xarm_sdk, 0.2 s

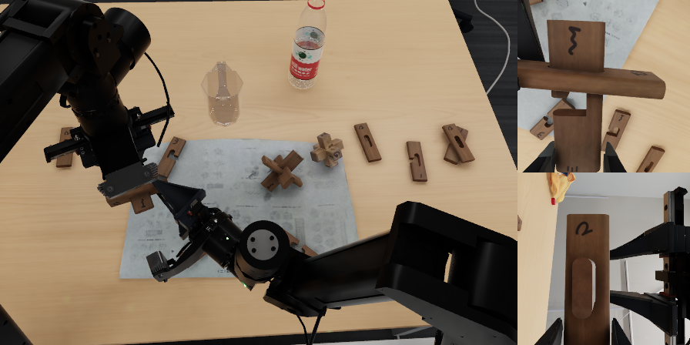R 257 115 163, 66 75 8, -8 -3 100, 28. L 300 170 176, -6 -3 -100, -38 92 0, 28. Camera -1 4 704, 46 -5 -88, -5 -100 3
right.set_servo_cartesian([257.0, 115.4, 162.8, 85.7, 2.5, 138.4])
right.set_gripper_position(273)
left.set_servo_cartesian([300.5, 169.8, 176.1, -179.7, -3.8, -157.5])
left.set_gripper_position(271)

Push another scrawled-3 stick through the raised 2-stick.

right.set_servo_cartesian([257.1, 117.5, 162.9, 85.7, 2.9, 139.0])
right.set_gripper_position(0)
left.set_servo_cartesian([300.4, 169.9, 176.1, -179.8, -3.7, -157.5])
left.set_gripper_position(4)
